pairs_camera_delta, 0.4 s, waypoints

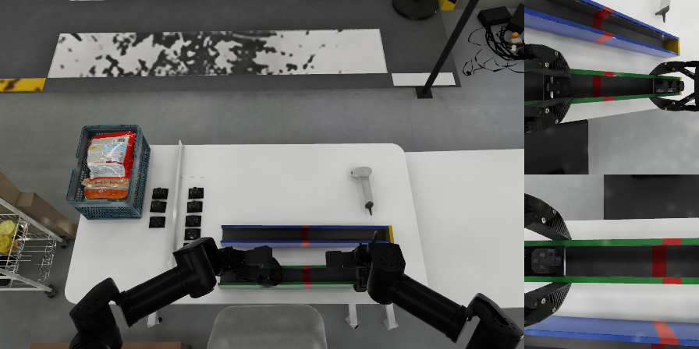R 301 324 1304, 1 44 90, -1 -90 44, 62. L 47 314 1276, 63 34 70, 1 90 -44, 32. Camera 1362, -1 -45 -90

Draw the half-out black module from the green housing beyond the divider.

R: position x=+0 y=+0 z=+0 grip=-41 | L: position x=-62 y=+0 z=+2 rotation rx=+0.0 ry=-0.2 rz=-0.2 grip=-32
